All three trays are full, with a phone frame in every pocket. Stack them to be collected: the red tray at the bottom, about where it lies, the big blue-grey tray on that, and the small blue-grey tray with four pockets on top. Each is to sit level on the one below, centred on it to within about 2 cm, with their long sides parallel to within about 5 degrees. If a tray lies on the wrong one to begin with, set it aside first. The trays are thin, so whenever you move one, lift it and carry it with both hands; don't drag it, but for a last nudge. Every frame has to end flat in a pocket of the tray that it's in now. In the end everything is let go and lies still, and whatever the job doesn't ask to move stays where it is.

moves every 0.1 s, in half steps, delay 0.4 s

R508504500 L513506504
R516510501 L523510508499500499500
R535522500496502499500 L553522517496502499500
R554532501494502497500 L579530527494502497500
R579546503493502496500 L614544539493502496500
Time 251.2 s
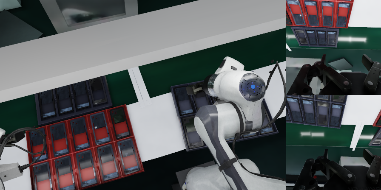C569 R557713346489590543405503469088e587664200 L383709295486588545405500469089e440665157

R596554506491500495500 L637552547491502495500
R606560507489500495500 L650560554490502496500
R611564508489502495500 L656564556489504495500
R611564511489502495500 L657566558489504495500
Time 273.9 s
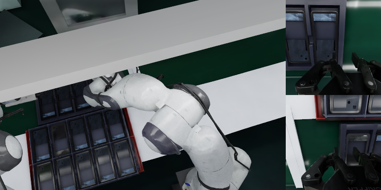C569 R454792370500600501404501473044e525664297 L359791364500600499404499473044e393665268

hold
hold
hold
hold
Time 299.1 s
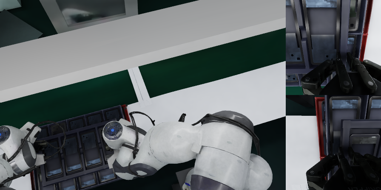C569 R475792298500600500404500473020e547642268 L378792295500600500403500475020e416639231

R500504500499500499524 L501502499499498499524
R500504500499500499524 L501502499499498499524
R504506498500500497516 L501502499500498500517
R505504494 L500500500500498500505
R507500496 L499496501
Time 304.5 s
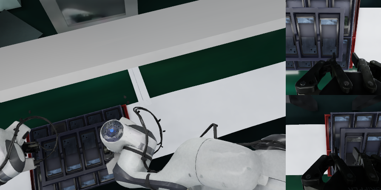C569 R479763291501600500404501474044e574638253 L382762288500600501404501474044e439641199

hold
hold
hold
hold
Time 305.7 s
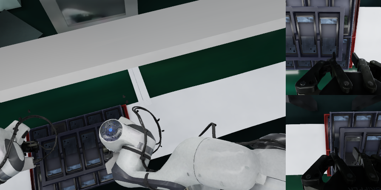C569 R478763292501600500403501474044e574638254 L381762289501600501404501473044e438640200

hold
hold
hold
hold
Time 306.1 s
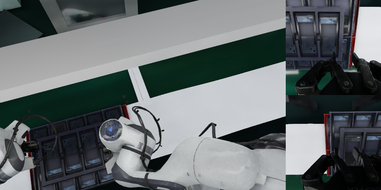C569 R478763292501600500404501473044e574638254 L381762289500600501404501473044e438640200

done
